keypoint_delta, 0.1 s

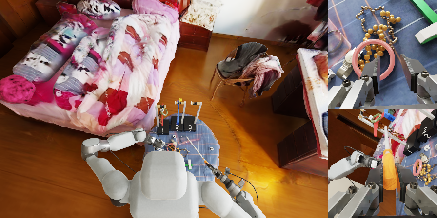R 283 1211 313, -69 5 73, 39 86 31, 17. L 6 1375 476, 67 73 -11, -38 21 -90, 27. Camera 1442, -1 84 54, 100 1 0

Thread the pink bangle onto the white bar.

R500500500507515506493485495 L504507499497502497500500505
